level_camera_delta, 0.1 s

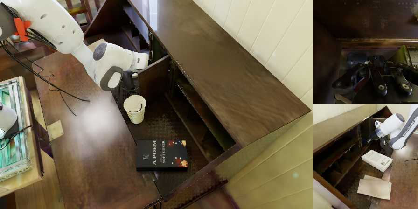R 16 744 678, 66 68 33, -45 0 89, 20. Camera 778, 0 84 55, 100 0 0

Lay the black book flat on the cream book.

R466484489500500500499
